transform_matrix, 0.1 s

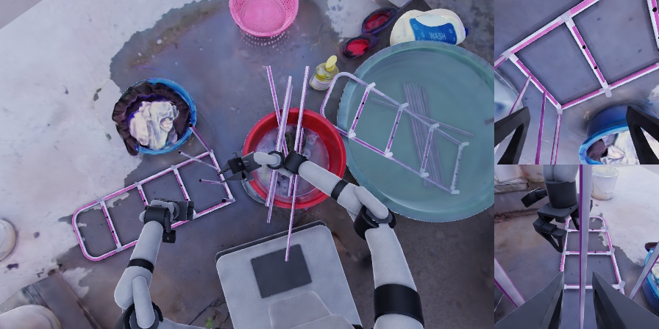R 473 99 390, -13 95 -30, 99 13 -2, 25. L 429 291 274, 9 -4 -99, 39 92 0, 89. Camera 385 43 1384, 10 -4 -99, -30 -95 0
right matrix: -0.019 0.991 -0.130 0.473 0.299 0.130 0.946 0.099 0.954 -0.021 -0.298 0.390; gripper: 0.025
left matrix: -0.917 0.388 0.094 0.429 0.386 0.922 -0.037 0.291 -0.101 0.002 -0.995 0.274; gripper: 0.089

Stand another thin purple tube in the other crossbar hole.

right matrix: -0.033 0.992 -0.118 0.483 0.281 0.123 0.952 0.054 0.959 -0.002 -0.283 0.418; gripper: 0.026
left matrix: -0.917 0.387 0.094 0.429 0.386 0.922 -0.036 0.291 -0.101 0.003 -0.995 0.274
